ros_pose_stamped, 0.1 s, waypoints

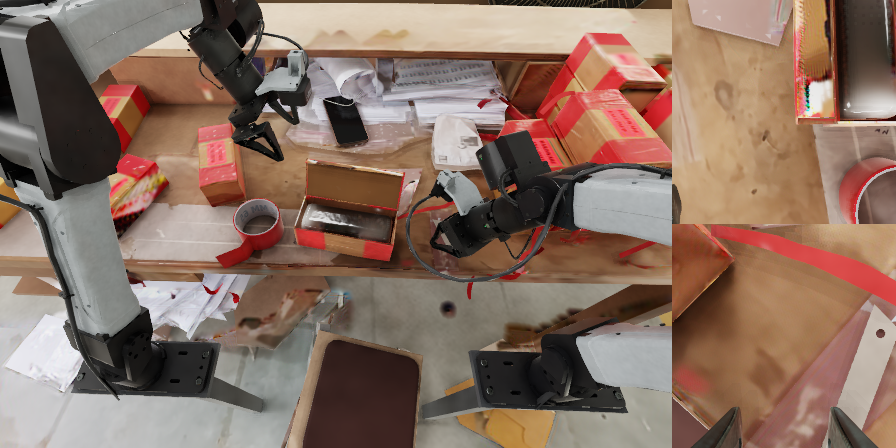R 230 -182 48, 27 36 -89, 60 -79 -14, 39. L 361 110 173, -9 -49 -87, -98 17 1, 97. Camera -82 1 553, 56 3 -83, 3 -100 -1
right_pose: {position: {x: 0.2299, y: -0.1815, z: 0.0476}, orientation: {x: -0.927, y: -0.294, z: -0.187, w: 0.136}}
right_gripper: {position: 0.0386}
left_pose: {position: {x: 0.3611, y: 0.1105, z: 0.1729}, orientation: {x: 0.622, y: -0.740, z: 0.162, w: 0.199}}
left_gripper: {position: 0.0971}

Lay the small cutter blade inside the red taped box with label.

right_pose: {position: {x: 0.2452, y: -0.1923, z: 0.0618}, orientation: {x: -0.956, y: -0.235, z: -0.166, w: 0.065}}
right_gripper: {position: 0.0379}
left_pose: {position: {x: 0.3611, y: 0.1105, z: 0.1729}, orientation: {x: 0.623, y: -0.738, z: 0.159, w: 0.205}}
left_gripper: {position: 0.0979}
